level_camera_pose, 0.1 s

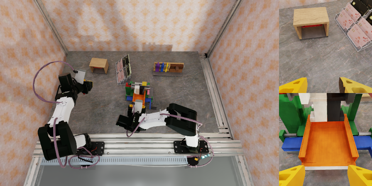R -4 877 400, 9 44 89, 99 2 -10, 51. L -314 782 521, 22 57 79, 96 -1 -26, 38. Camera 953, 1 87 49, 100 -1 0
R499719350509544589599502490051 L422695380522557579596499474038

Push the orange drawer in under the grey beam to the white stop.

R499720351509544589599502490050
